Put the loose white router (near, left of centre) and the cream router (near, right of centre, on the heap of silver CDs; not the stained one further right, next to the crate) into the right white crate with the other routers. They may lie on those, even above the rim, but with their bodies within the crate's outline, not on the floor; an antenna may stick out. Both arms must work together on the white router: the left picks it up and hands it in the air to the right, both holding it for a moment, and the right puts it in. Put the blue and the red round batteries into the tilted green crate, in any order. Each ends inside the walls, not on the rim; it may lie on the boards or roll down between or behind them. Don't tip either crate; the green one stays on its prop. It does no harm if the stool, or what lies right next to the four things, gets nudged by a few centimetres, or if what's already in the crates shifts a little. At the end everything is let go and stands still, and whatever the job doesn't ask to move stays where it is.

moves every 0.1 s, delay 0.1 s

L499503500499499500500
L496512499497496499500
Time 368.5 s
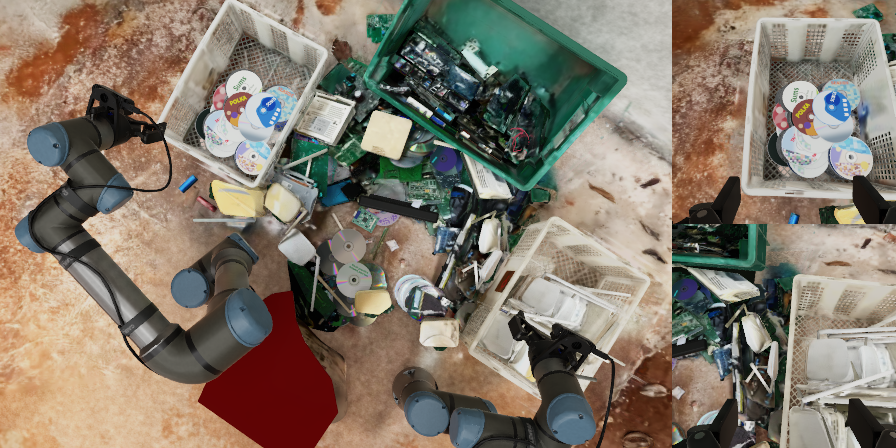C588 R617768207522588542589500454088 L381768332523587543589499455088

L491526497494491498500
L486540495491485496500
L483552492489480496500
L481561489487477496500
L481568484486474496500
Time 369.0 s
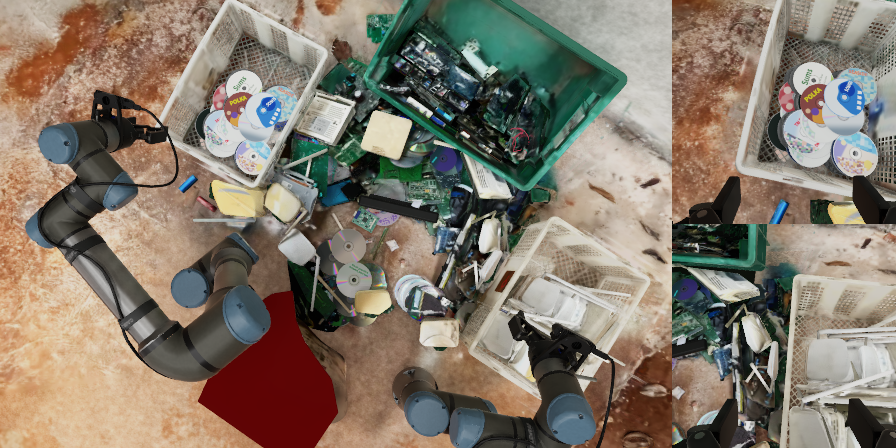C588 R617768207522588542589500454088 L376784330518591537596491474088

L481572480485472496500
L483574475485470497500
L485575471484470499500
L488572468485470500500
L491568466486471501500
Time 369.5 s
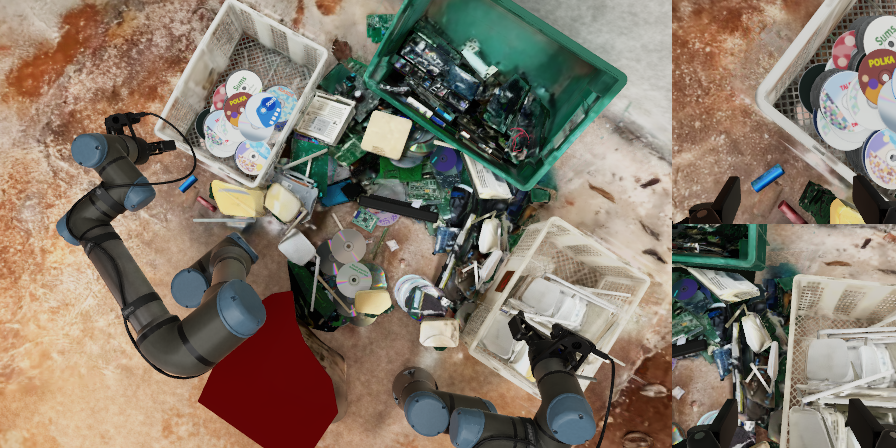C588 R617768207522588542589500454088 L368817319509597520596486522088

L494562465488472501500
L496555465489474502500
L498547467490477502500
L499538472492482502500
L500528478494486502500
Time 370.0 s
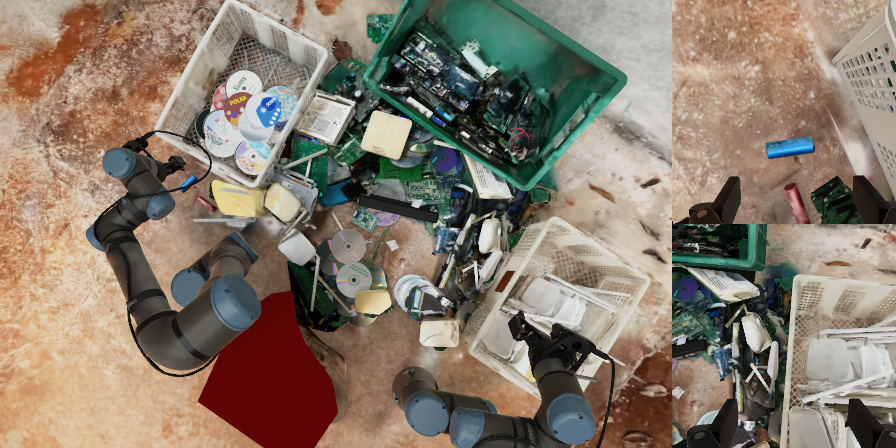C588 R617768207522588542589500454088 L366843304502600504579496561088

L500516486496492502500
L500507494498496501500
L500502499
hold
hold
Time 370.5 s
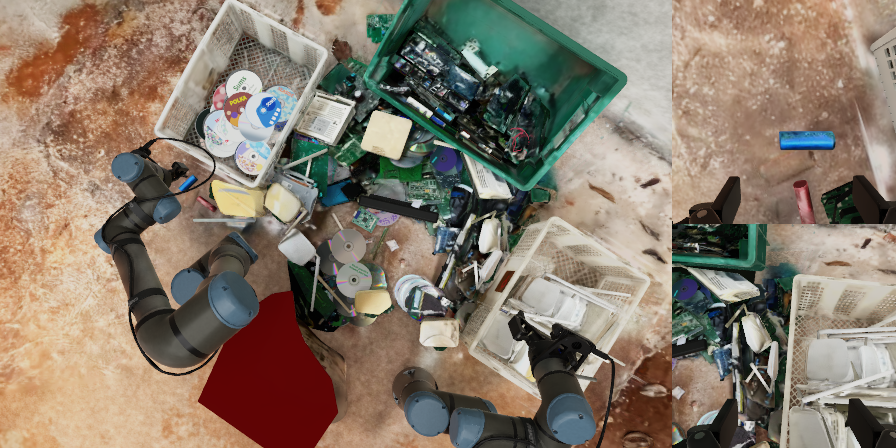C588 R617768207522588542589500454088 L366849299500600500573500569088

hold
L501504501
L502508502
L502510504
L502510504
L502510504
L503510504500501500500
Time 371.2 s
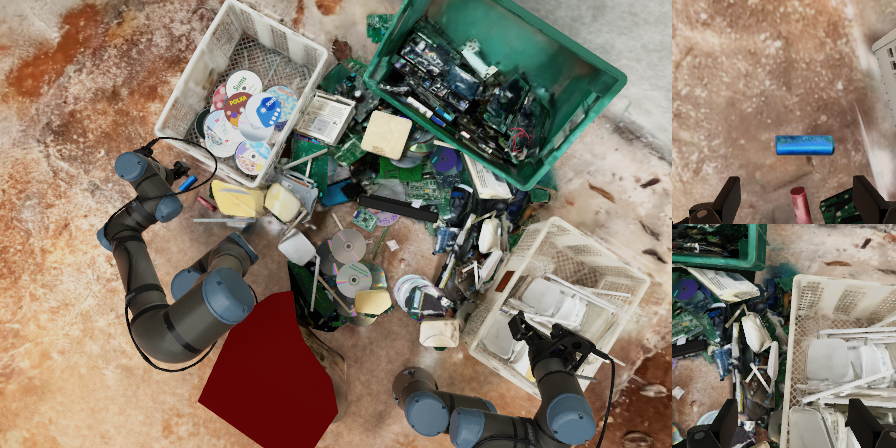C588 R617768207522588542589500454088 L367852300500600500572500569088

L502510504
L502508504
L502508503
L502509504
L502510504
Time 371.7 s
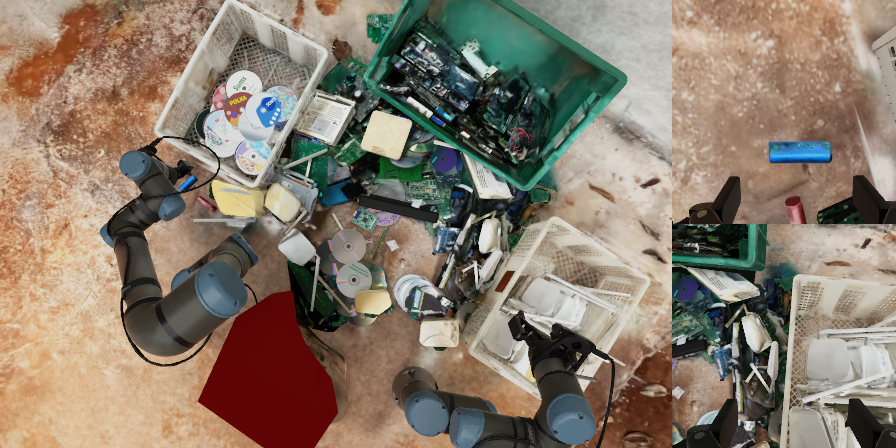C588 R617768207522588542589500454088 L367856302500600500573500568088

L502510504
L502510504500501500500
L502510504
L502510504
L502508503
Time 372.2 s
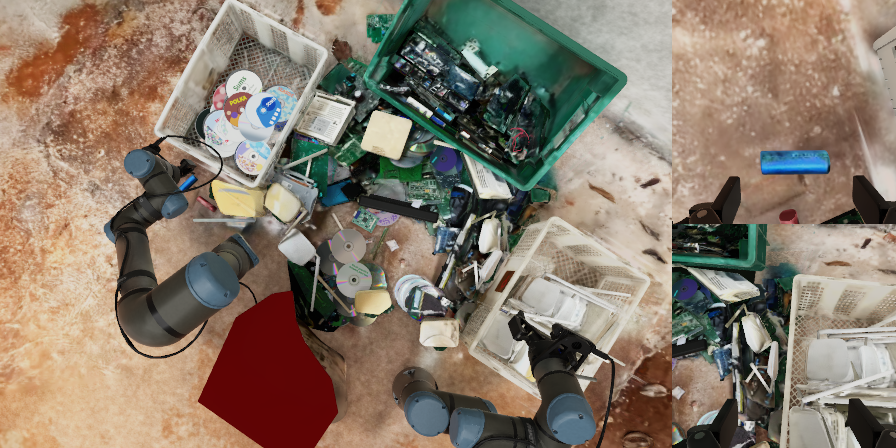C588 R617768207522588542589500454088 L368861304500600500573500568088

L502509502
L501508501
L501509500
L500508500
L501507500
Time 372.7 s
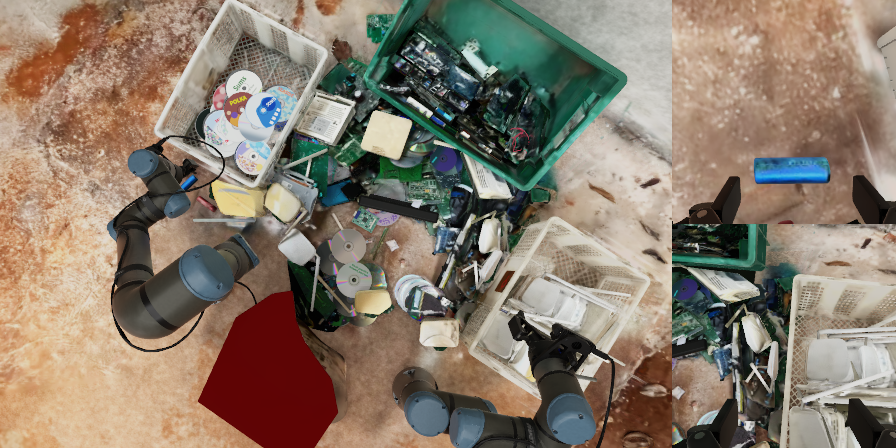C588 R617768207522588542589500454088 L368865305500600500573500568088

L500506500
L500505500
L500505500
L500505500
L500505500
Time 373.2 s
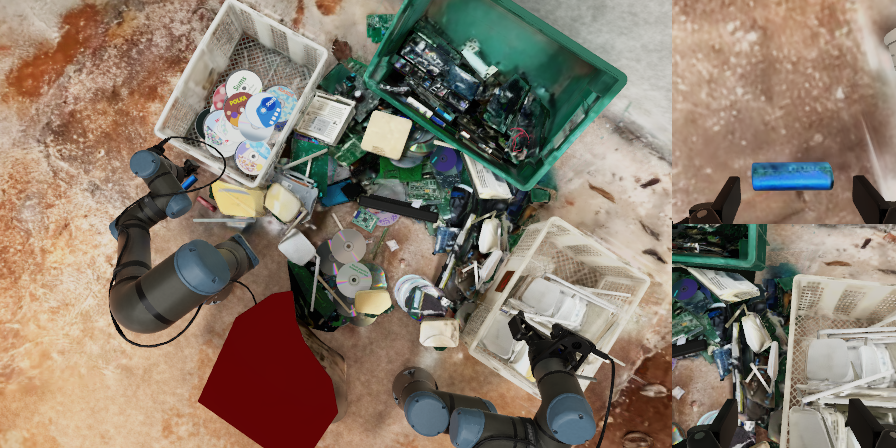C588 R617768207522588542589500454088 L368867305500600500573500568088

L501504500
L500500500
L500500500
L500495496
L500491498
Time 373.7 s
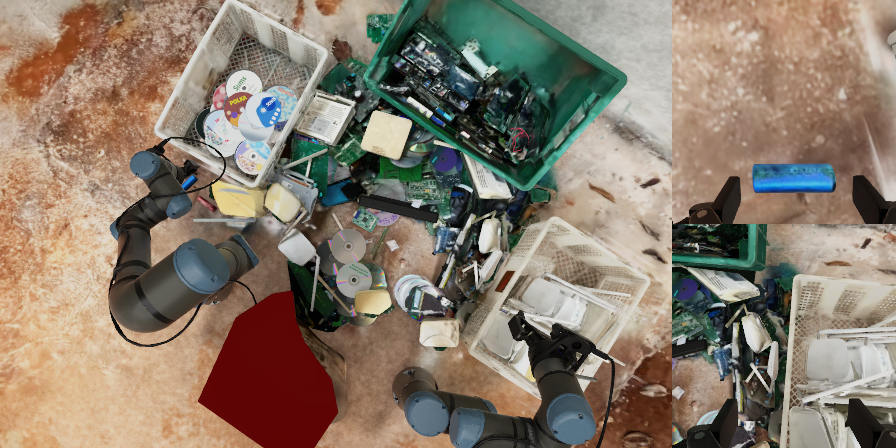C588 R617768207522588542589500454088 L368868304500600500573500568088

L499491499
L499495501
hold
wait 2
L499501500505500502500
L499502501508500504500
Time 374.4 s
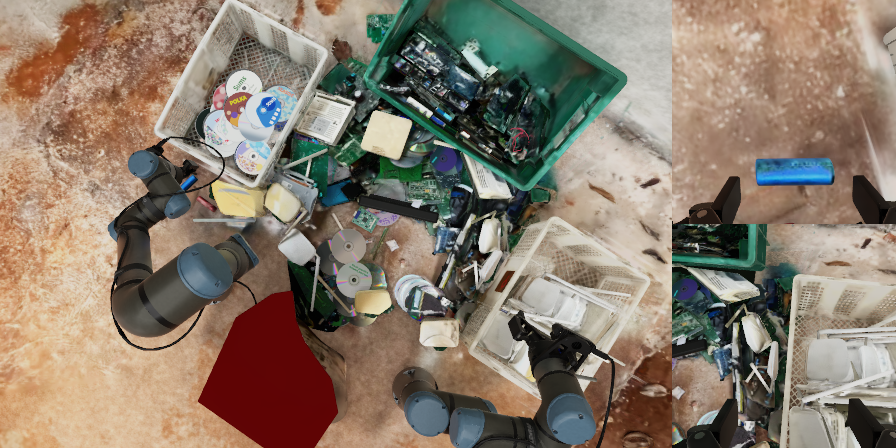C588 R617768207522588542589500454088 L368865304500600500573500568088

L500504500510501505500
L501503501509501504500
L501503500507501503500
L501502500504500502500
L500503500502500501500
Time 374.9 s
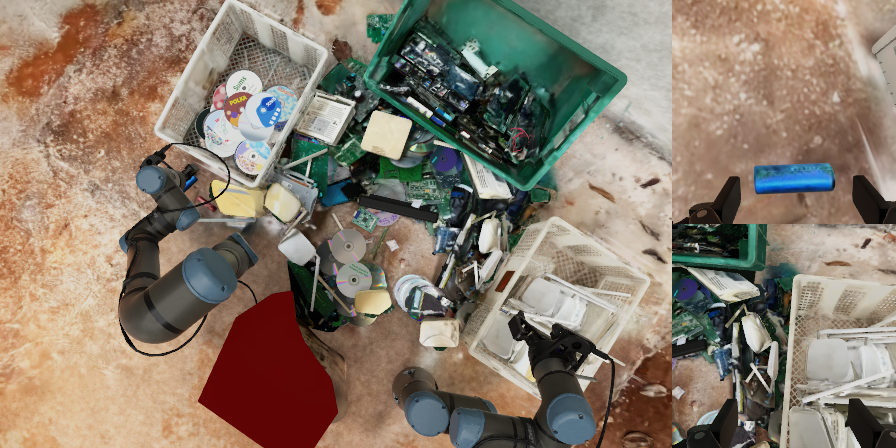C588 R617768207522588542589500454088 L368867304493599514574496567088

L501503499502500501500
L501504499503500501500
L501504499
L500504500502501501500
L501504500502501501500
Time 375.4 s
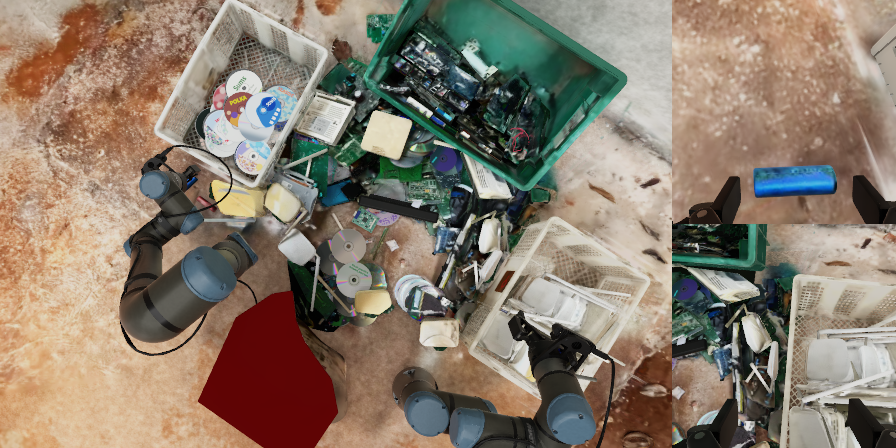C588 R617768207522588542589500454088 L368868304492598517574495567088

L501504500503501501500
L501503499
L501502499
L501501499501500500460
L501501500501500500460
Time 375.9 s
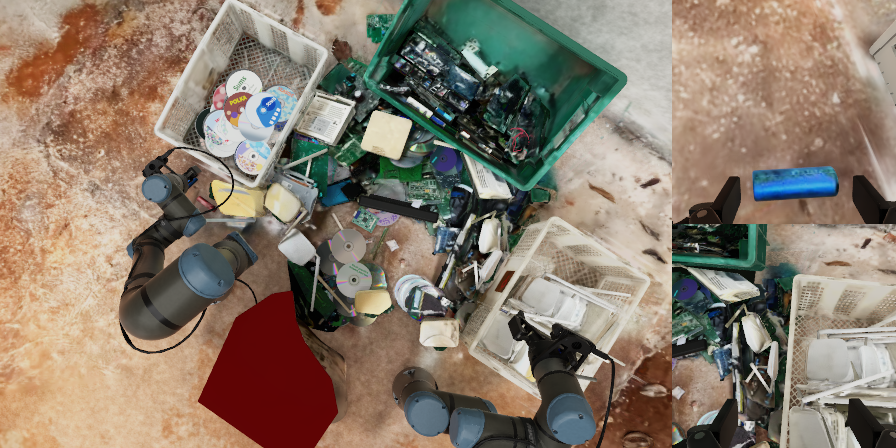C588 R617768207522588542589500454088 L368869305491597520575494566087

L501500499500500500460
L501500500500500500460
L501500499500500500460
L500500500500500500460
L501501499500500499460
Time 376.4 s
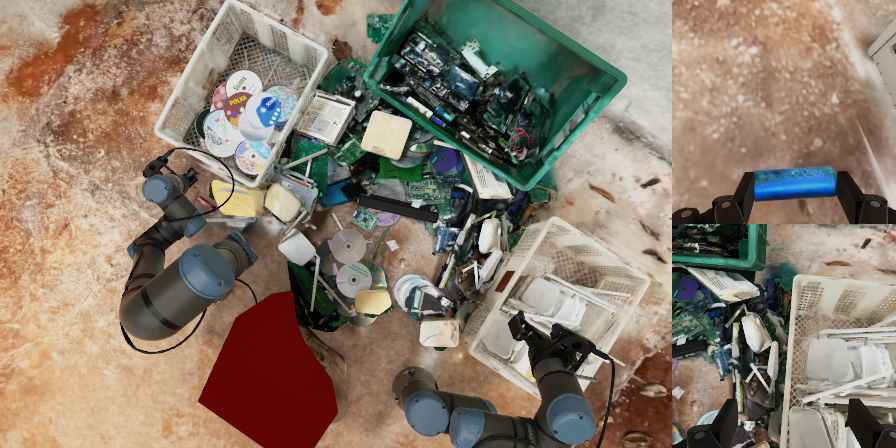C588 R617768207522588542589500454088 L368869304490597521575493566068

hold
hold
hold
hold
L500489500
L500479500
